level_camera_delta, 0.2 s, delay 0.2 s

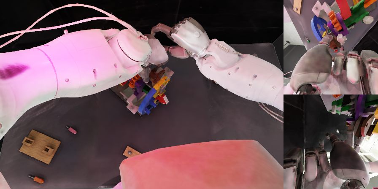R 41 535 406, -81 46 36, 20 80 -57, 21, tips -45 -79 197, -43 -107 196, -25 -78 96, -5 -81 91, 14 -87 81. L 30 580 310, -10 99 6, 58 1 82, 48, tips -51 68 198, -51 127 199, -27 76 99, -5 79 94, 13 84 84. Camera 803, 0 93 37, 100 0 0

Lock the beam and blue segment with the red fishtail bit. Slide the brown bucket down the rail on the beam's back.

R500500500500500500503t500499500i500500500m500500500 L500505500500500500487t500500500
